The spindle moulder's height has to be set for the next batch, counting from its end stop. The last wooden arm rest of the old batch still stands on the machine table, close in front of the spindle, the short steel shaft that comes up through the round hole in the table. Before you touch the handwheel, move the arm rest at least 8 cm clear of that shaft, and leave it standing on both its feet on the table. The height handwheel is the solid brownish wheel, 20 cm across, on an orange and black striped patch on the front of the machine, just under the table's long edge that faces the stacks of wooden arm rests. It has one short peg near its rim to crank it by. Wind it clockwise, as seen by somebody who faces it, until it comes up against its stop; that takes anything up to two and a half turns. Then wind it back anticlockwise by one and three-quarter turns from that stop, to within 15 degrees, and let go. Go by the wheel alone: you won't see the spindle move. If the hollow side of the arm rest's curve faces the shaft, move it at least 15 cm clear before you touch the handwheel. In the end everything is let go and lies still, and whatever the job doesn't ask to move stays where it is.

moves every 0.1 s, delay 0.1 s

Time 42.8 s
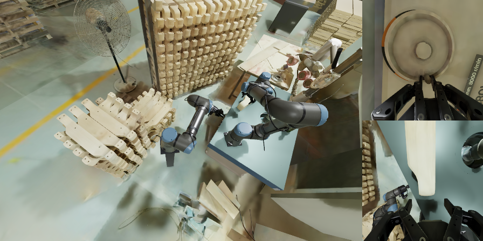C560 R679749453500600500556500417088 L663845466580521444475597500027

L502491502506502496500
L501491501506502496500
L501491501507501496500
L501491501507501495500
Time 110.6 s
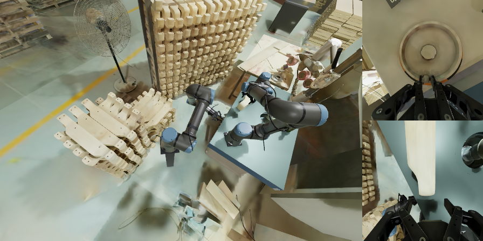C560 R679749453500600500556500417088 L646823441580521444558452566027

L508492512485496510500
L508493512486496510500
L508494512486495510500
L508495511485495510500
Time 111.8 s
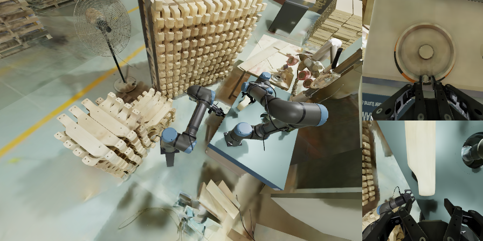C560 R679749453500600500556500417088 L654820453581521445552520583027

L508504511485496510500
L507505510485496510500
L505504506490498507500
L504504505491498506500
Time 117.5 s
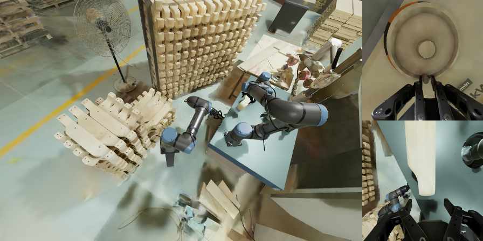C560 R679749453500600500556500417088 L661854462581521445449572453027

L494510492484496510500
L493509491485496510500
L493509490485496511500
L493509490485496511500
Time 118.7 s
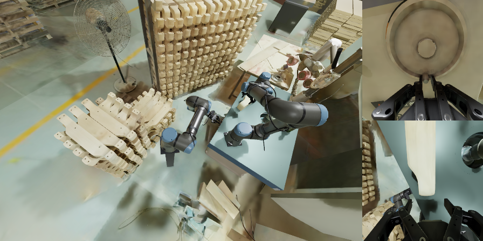C560 R679749453500600500556500417088 L653861451581521445442510419027

L492498490485496510500
L493498490485496511500
L493497490485496510500
L493496491485496510500
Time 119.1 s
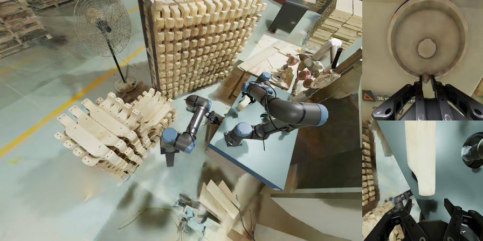C560 R679749453500600500556500417088 L650861447581521445447486416027

L493495490485496510500
L493494491485496510500
L493494491485496510500
L493493491485497510500
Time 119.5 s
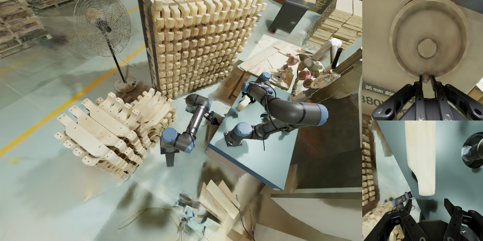C560 R679749453500600500556500417088 L648860443581521445454464419027

L493492491485497511500
L494491492486496511500
L494490492486496510500
L494490493485496510500
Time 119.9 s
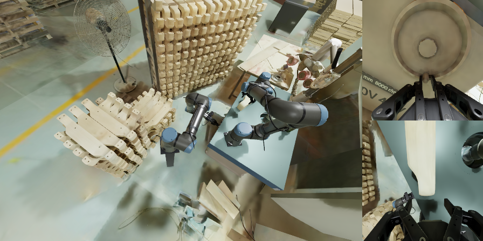C560 R679749453500600500556500417088 L645858439581521445464443426027

L494489493485496510500
L495489494485496511500
L495488494485496510500
L496487495485496510500
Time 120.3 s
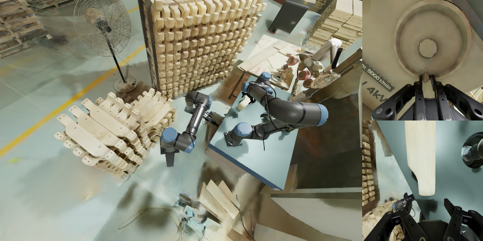C560 R679749453500600500556500417088 L643854436580521444476426438027

L496486495485496510500
L497486496486496510500
L497486496485496510500
L497485497485496510500
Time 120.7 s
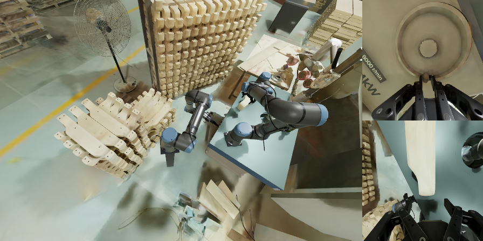C560 R679749453500600500556500417088 L642850434581521445490413452027

L498485498485496510500
L498484498486496510500
L499484499486496510500
L499484500485496510500
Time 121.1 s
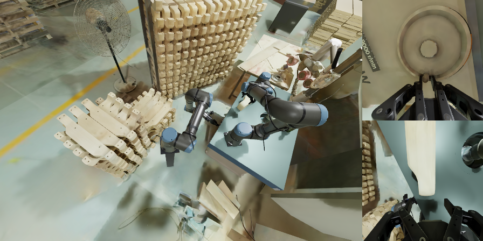C560 R679749453500600500556500417088 L641846433581521445504405470027

L500484501485496510500
L500483501485496510500
L500483501486496510500
L501484503485496510500
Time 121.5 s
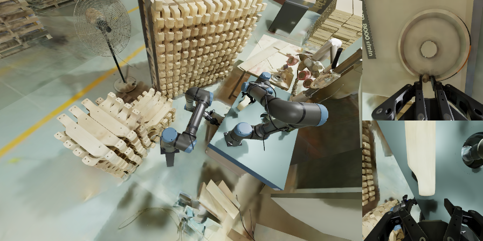C560 R679749453500600500556500417088 L640841432580521444518402489027

L501484503485495510500
L502484504485495510500
L503483505486496510500
L503484505486496510500
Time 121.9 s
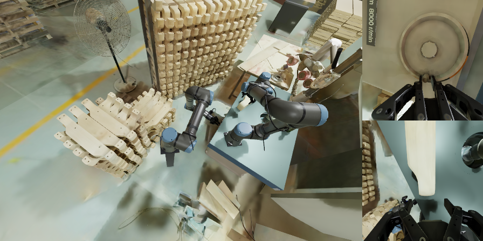C560 R679749453500600500556500417088 L641836433581521445533406512027

L504484506486496510500
L504484507485496510500
L505484507485496510500
L504488506491497506500
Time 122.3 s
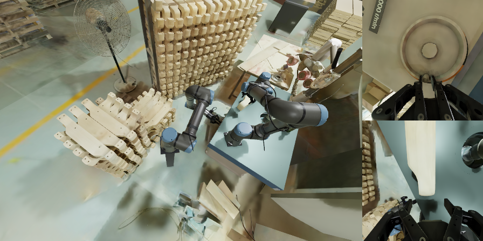C560 R679749453500600500556500417088 L641832434580521444543414529027

L503493504497499502500
L501497502
L501497501
L501498501
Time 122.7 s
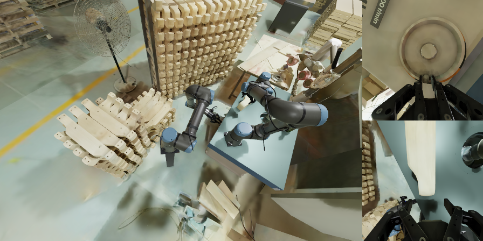C560 R679749453500600500556500417088 L642830435580521444544416532027

L501498501
L501498501
L501498501
L501498501
L501498501
L500498501
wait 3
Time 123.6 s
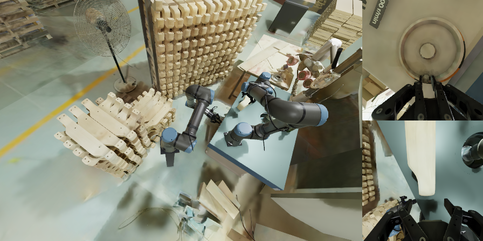C560 R679749453500600500556500417088 L642830435580521444544416532027

hold
L496500503
L492501505502500499500
L489502506
L490502505502500499500
L491502504501500499500
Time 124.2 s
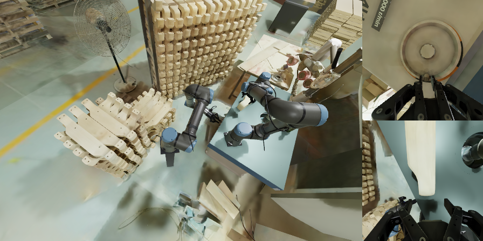C560 R679749453500600500556500417088 L639830437581521445543415530027

L492502504502501499500
L494502503
L497501502519505487500
L499501501536509475500
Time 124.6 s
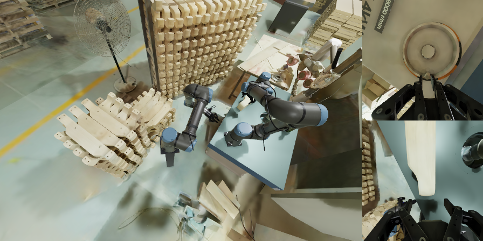C560 R679749453500600500556500417088 L637830438581521445540412524027

L499501500550513466500
L499501500549513467500
L499500500549513467500
L500500500549513467500
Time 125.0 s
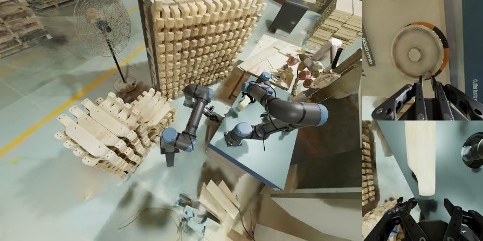C560 R679749453500600500556500417088 L637831438581521445497408461027

L500500500550513466500
L500501500549513466500
L500501499549513466500
L499501499549513467500
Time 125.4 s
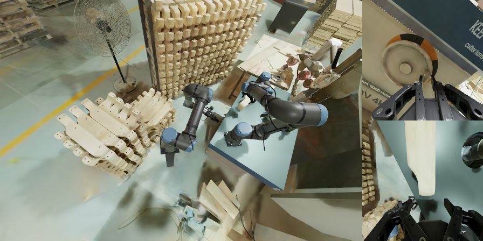C560 R679749453500600500556500417088 L637830439581521445452468418027

L499502499549513467500
L499502499549513467500
L500501500549513466500
L500502499549512466500
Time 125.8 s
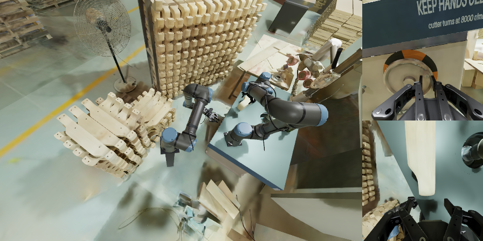C560 R679749453500600500556500417088 L637830439581521445441534427027

L500502499548513466500
L499503499548513467500
L501503497531508479500
L503503496513503492500
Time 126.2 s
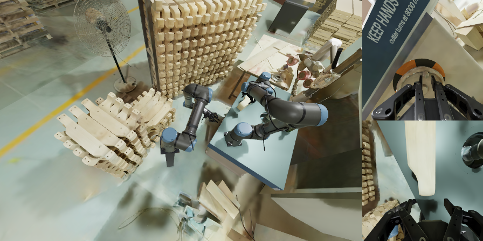C560 R679749453500600500556500417088 L637830439581521445458586472027

L504502495
L504502495
L503502495
L504502496
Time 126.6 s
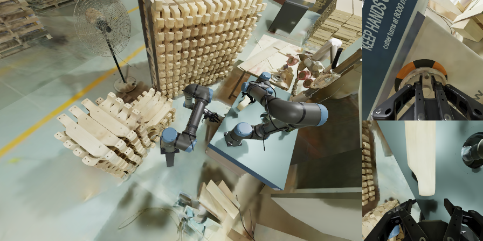C560 R679749453500600500556500417088 L639830438581521445458586472027

L503503496
L503503496
L502503496
L502503496
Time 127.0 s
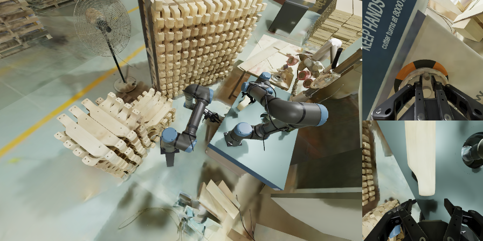C560 R679749453500600500556500417088 L640830437581521445458586472027

L502503496
L502503496
L502502497
L501503496
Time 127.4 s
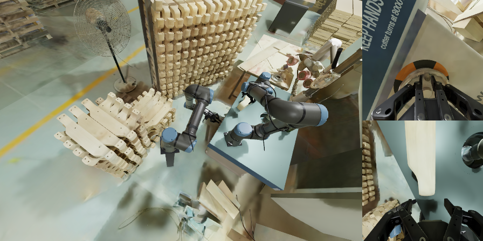C560 R679749453500600500556500417088 L641830436581521445458586472027

L502503496
L502503496
L502502497
L501502497
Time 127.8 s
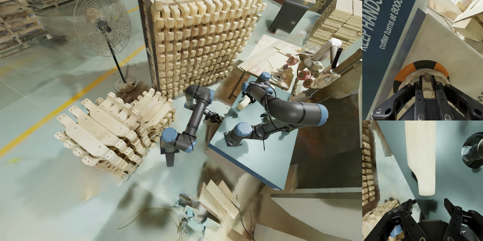C560 R679749453500600500556500417088 L641830436581521445458586472027

L501503497
L501503497
L500503498
L500502498
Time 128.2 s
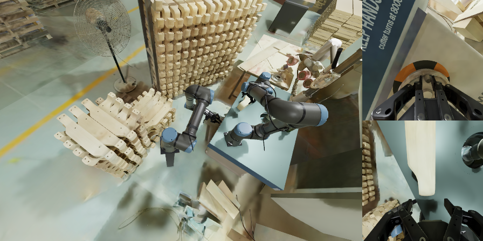C560 R679749453500600500556500417088 L642830435581521445458586472027

L500502498
L500502498
L500502498
L499502498
L499502498
L499502499
L500502499
L500502499
L500502499
L500502499
L501498501494498504500
L502493504488497507500
L504489506485496510500
L505487508485496510500
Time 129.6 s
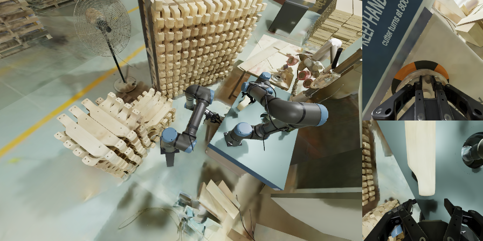C560 R679749453500600500556500417088 L642829435581521445453579460027

L506487509486496510500
L506488509485496510500
L507489510486496510500
L507489511486496510500
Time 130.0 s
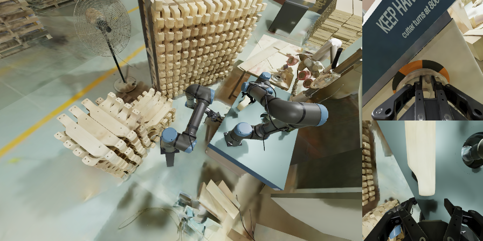C560 R679749453500600500556500417088 L645825439581521445445560442027

L507489511486496510500
L507489512485496510500
L507491512485496510500
L508492512486496509500
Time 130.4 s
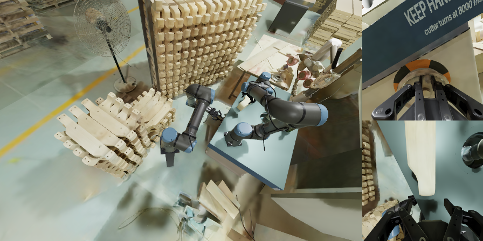C560 R679749453500600500556500417088 L647823442581521445442543431027

L508493512486496510500
L508493512485496510500
L508495511485496510500
L508496511485496510500
